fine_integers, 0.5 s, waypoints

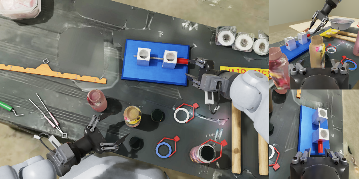R 507 -115 101, 35 49 -80, 88 11 45, 43. L 274 51 102, 69 -58 -42, -64 -77 0, 82. Camera 165 -23 1134, 21 6 -98, 26 -97 0
50707,-11453,10052,-18311,-23154,-9865,4302,27377,5113,10249,22364,-8181,14253,8167

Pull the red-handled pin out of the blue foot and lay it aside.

51995,-11828,10228,-18042,-23491,-9881,4196,27383,5118,10236,22360,-8185,14252,8242
